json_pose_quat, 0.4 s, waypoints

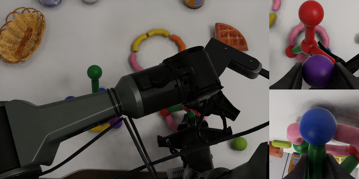R 209 -125 52, 77 -5 -63, -11 97 -20, 17. L 215 -112 203, 22 -19 -96, -57 -82 4, 33. Camera -2 4 805, 36 1 -93, 2 -100 -1
{"right": {"position": [0.209, -0.125, 0.052], "rotation": [0.422, -0.092, 0.899, -0.068], "gripper": 0.017}, "left": {"position": [0.215, -0.112, 0.203], "rotation": [0.060, 0.946, -0.291, 0.133], "gripper": 0.033}}

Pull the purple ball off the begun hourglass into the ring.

{"right": {"gripper": 0.005}, "left": {"position": [0.341, -0.039, 0.115], "rotation": [0.013, 0.966, -0.249, 0.061], "gripper": 0.021}}
